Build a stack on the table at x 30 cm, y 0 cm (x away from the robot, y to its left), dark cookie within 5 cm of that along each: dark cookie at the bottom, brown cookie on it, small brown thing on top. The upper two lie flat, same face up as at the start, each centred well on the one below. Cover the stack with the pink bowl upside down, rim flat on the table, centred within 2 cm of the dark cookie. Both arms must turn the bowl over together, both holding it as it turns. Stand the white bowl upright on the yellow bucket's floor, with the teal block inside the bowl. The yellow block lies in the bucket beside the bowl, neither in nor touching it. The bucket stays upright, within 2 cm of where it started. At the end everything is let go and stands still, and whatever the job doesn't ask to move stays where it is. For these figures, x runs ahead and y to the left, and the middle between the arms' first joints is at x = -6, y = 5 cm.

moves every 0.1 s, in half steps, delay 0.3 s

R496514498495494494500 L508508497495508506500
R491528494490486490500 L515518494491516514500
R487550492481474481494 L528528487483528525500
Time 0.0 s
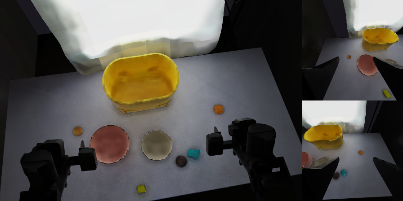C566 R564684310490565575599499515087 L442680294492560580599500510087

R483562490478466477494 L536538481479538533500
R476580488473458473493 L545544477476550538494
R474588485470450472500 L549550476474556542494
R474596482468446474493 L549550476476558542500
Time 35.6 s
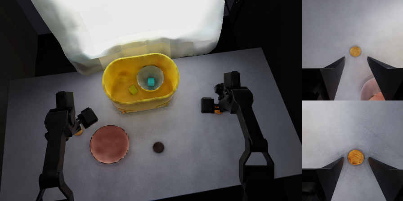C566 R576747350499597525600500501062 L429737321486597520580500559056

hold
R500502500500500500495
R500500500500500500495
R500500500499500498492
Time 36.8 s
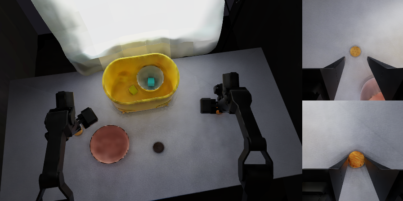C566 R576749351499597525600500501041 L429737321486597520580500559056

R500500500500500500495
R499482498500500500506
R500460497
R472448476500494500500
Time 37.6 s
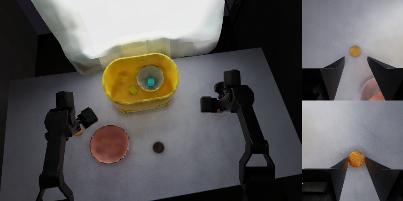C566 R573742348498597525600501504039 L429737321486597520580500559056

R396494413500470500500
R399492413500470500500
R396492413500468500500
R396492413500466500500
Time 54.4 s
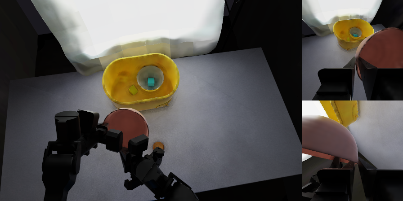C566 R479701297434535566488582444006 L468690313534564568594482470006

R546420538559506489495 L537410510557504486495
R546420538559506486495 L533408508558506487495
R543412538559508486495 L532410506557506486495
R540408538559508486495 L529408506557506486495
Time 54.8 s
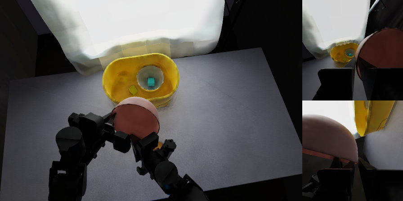C566 R488688304438512577496598481006 L477673316541529586591487461006

R536402536558508485495 L524408505557508483495
R532402534557508483495 L520412507554508483495
R530396530556510481495 L520408503555510480495
R530392530556512481495 L518410504555510480495
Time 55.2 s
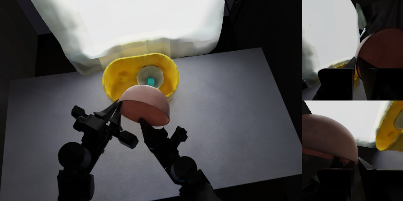C566 R496671313441487580507598520006 L483654318546489588588495453006

R525392524556512479495 L514414505553512478495
R525392524555514477495 L511416505551514478495
R522388516554514475495 L507418502549514476495
R522388513554516475495 L508422504549516476495
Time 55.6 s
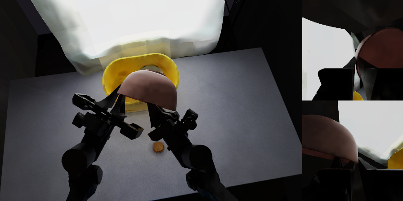C566 R502651320443466575522582554006 L486635320546450573585502448006

R522394509549518476495 L507426502548518474495
R518398504547518476495 L507432502545518474495
R513412498541516478495 L505444504538516477495
R512424496535514480495 L505452504531516482495
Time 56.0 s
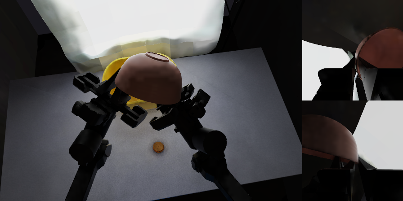C566 R506630325442451565540553575006 L488617321541421546580507441006

R506444495527510485495 L505468504522512486495
R508452494522508489495 L505476504517510490495
R504470495514506492495 L504486505511506495495
R502480496508504494495 L506490501508504497495
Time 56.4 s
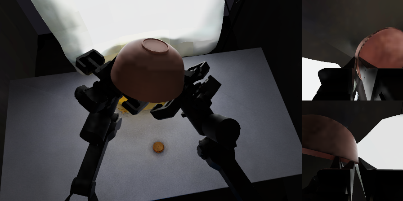C566 R509614326440445558555525580006 L488605321530407519575511435006

R501488494 L504498502
R501490494 L504504505
R499496496 L504504502
R502494493 L505504504
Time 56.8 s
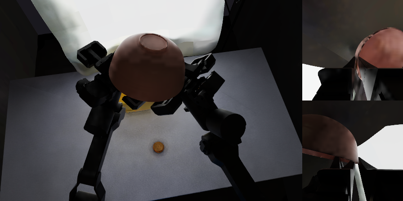C566 R509610326439444556559516579006 L488602321526404510573513433006

R499496496
R499496496
R500492493
R498494494
R498496494 L501504504
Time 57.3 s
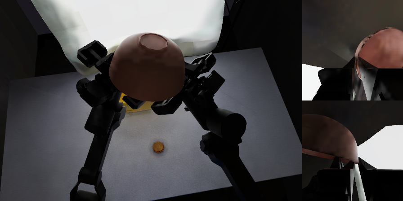C566 R510610326439444556559515579006 L488602321526404510573513433006

R500494493
R501494494 L502504503
R501492494
R500494493
R501492492
R500494493
R498494491
R500492493
R500492493
R498494494
R497494492
R500492493
R501492492
R500494493
R500492493
R500492493
R500492493
R500496493
R500494493
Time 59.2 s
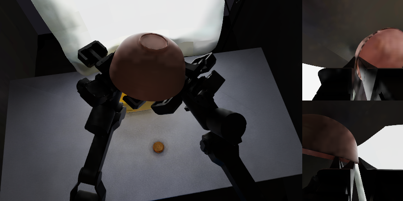C566 R510610327439444557559516579006 L489602322526404511573513433006

R500494493
R498494494
R498494494
R498494491
R498492491
R500492493
R501494494
R498494494
R500494493
R498492491
R500492493
R500490490
R500492493 L499498498500500500525
R498494494 L501500502500500500525
R498494494 L498500501500498500521
R505494496 L498496497
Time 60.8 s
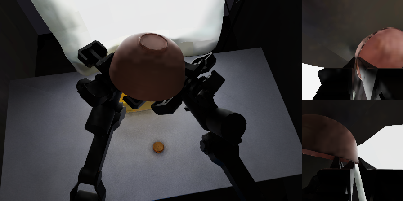C566 R510610327439444557559516579006 L489602322526404511573513433007

R505496496 L486512495
R502496496 L482532493
R500496497 L466542498481500501500
R500496497 L454544502462500506500
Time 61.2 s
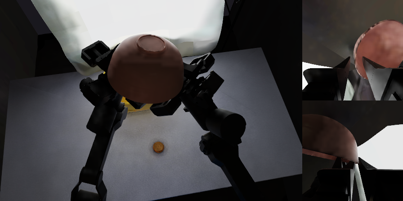C566 R509609326438444555558515580006 L490604322528405512573513432030

R506514498502504499495 L412534502464498502500
R509536496499510496495 L385526505473496497500
R513570501497518492495 L398546496462488498500
R518592504495524489495 L425566478444480501500
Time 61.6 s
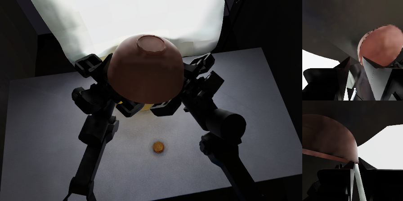C566 R509610325438444555558515580006 L483612322530408527573504431030

R521612502494528485495 L456582468436476507507
R523622501493530483495 L468588464434476511507
R521630502492530479495 L478590459433478514508
R524628502492530476495 L476590461432480515500
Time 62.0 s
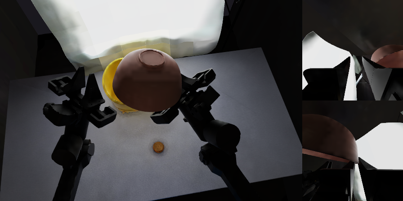C566 R511625326442450565569513571006 L466624321527422557578484440032

R522628499491528474495 L476592461433480517507
R523632501491528474495 L473592460431482518505
R523628501491528472495 L475592459431486518506
R523626501493528470495 L472594459430488519500
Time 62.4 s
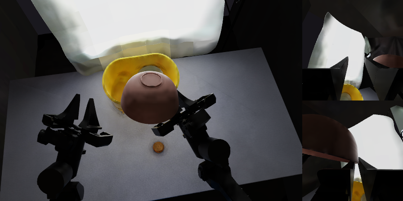C566 R516652326450464578583504555006 L462643313524461589588470463041

R524628502492526469495 L477590455433492520507
R524630502491524467495 L476592453430494519505
R523628501490524465495 L476592453429498518507
R521628502490524463495 L476590453430500516500
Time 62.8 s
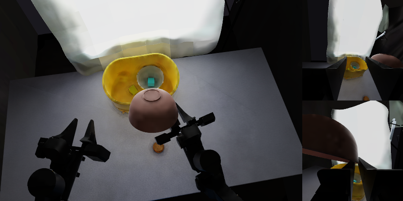C566 R521678325460478589591489539006 L458662304519511598594470485049

R521614502491520467495 L478584459438502513505
R521598502493518470495 L478572464444502511500
R513572501495512476495 L484552472460502507500
R510550500495508484495 L487538479472502506500
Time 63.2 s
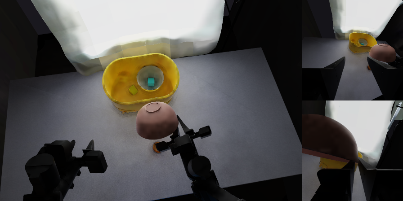C566 R525705325471494595591468526006 L454681294516557580597477497056

R504522502498504494495 L488516491488498504500
R503504500 L493504498
R501496502 L494496502
R500494500 L496496501
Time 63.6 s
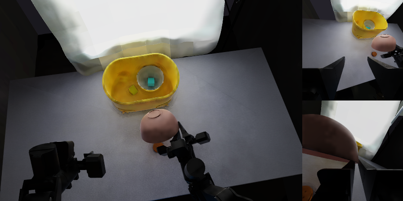C566 R527719325477503597587456522006 L452691288515577562598481500058

L496496501
L494496499
L494498499
R502496499 L494498499
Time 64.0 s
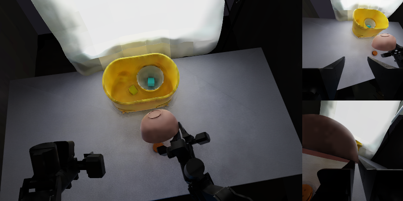C566 R528719325478503597587456521006 L451691288514578561598482500058

L496496501
L494498499
L494494499
L494498499
L496498501
L494498502
L494498499
L494496499
L496498501
L494496502
L496496501
L494496499
R498514501 L496496501
R498534501498500497495 L493496500
R498540501 L496498501
R500542500496500498495 L494498499
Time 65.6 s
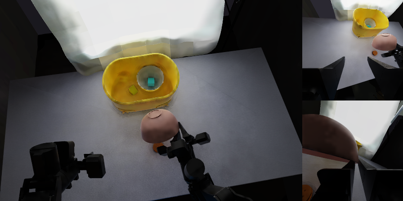C566 R528719325478502597587456521006 L451691288514578561598482500058

R500534500 L494498499
R500528500496500498495 L496498501
R500520500 L494496499
R500512500 L496496501
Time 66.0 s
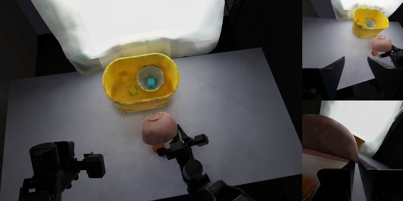C566 R528727325478504597587455522006 L451691288514578561598482500058

R501506502 L496498501
L494498499
R491500492497490500514 L494500499
R483496480496480501500 L494496499
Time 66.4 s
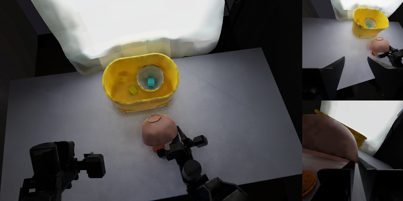C566 R528730325478506597586455522006 L451691288514578561598482500058

R478494474494474502507 L494498499
R479498475494474502491 L496496501
R487502479492478499500 L496494501
R493504480490482497500 L493496500
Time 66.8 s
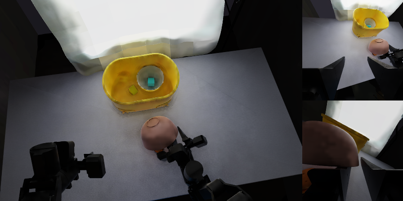C566 R526730323470507595584456530017 L451691288514578561598482500058

R497508480490484497504 L493494500
R497508480490484497500 L494494499
R496508481490484497506 L494498499
R499508481489486495500 L496498501
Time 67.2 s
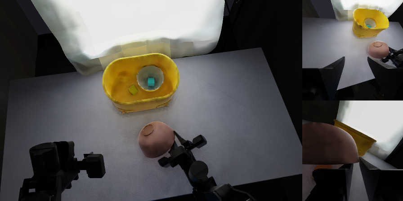C566 R523730318457513589579458544014 L451691288514578561598482500058

R500512483490488497500 L494496499
R505518489489490498500 L496496501
R506520491489492498505 L496496501
R508520494489494498505 L496498501
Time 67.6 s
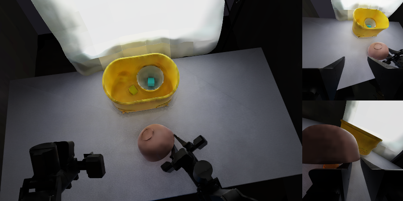C566 R523731315448520583573460555020 L451691288514578561598482500058

R506522491487492499505 L496496501
R507520492488492501500 L494500499
R506520491488492501500 L494498499
R507520492488494501500 L496494501
